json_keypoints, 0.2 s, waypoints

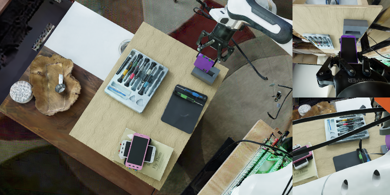R 467 -305 378, -10 73 -68, -99 -17 -3, 67. Camera 331 192 1643, 16 -17 -97, -74 -68 0
{"arm": {"points": [479.4, -391.7, 459.5, 510.3, -297.4, 379.2, 424.4, -311.8, 376.4]}}

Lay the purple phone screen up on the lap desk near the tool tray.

{"arm": {"points": [482.9, -325.4, 485.0, 493.7, -249.6, 389.7, 447.7, -257.4, 389.7]}}
